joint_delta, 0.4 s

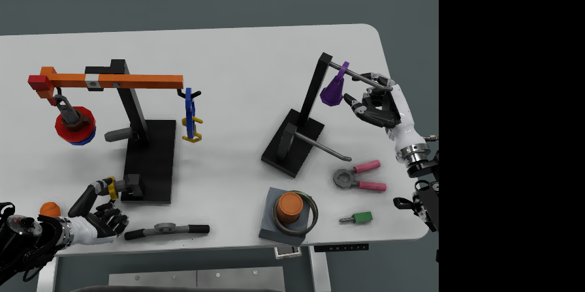R joints 16 -41 62 65 -46 5 20, 515 -333 221, 51 76 40, 83 -56 1, 38, tips -68 110 187, -75 171 204, -73 119 151, -92 124 140, -112 128 130. L joints -33 39 -25 -99 -72 40 -10, 394 157 72, 95 -24 -19, -20 -1 -98, 48, tips 48 105 185, 51 188 195, 53 127 144, 74 131 135, 95 135 126. Camera 82 -48 894, 44 -3 -90, -7 -100 0

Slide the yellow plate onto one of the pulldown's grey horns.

R500500500500500500500506t500500500i500500500 L445493567505447467467452t500500500
